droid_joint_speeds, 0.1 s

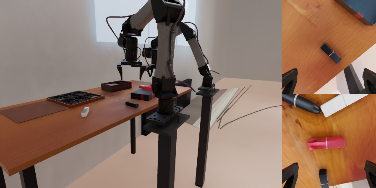R joints 6 116 89 -62 -1 -67, 385 -267 87, 2 2 -100, 96 -30 2, 90. L joints -23 86 67 -63 2 27, 259 196 147, 10 -8 -99, -77 -64 -3, 89. Camera -290 914 287, 54 -80 -24, -83 -56 0

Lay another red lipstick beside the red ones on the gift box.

[0.00, 0.01, -0.04, 0.05, -0.01, -0.02, 0.00, 0.83, -0.35, -0.27, -0.03, 0.17, 0.24, 0.00]
